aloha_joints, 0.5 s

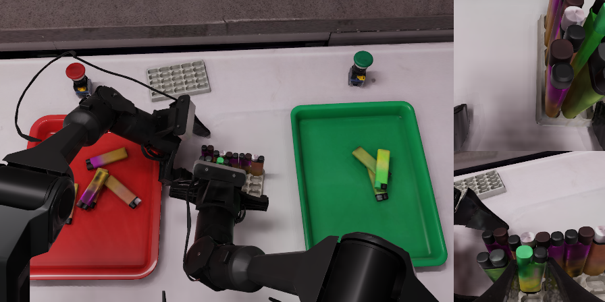R joints 63 120 -60 91 -56 -32, 345 -11 73, 88 -10 -47, -18 -98 -13, 22. L joints -15 135 -92 -57 62 115, 397 27 20, -12 -71 -70, -99 13 4, 99. Camera -2 0 871, 43 -2 -90, -6 -100 0
[-0.270, 2.356, -1.602, -1.003, 1.086, 2.008, 1.00, 1.099, 2.093, -1.052, 1.596, -0.986, -0.556, 0.22]

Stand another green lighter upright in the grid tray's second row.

[-0.271, 2.362, -1.612, -0.979, 1.092, 1.999, 1.00, 1.093, 2.079, -1.028, 1.592, -0.971, -0.540, 0.11]
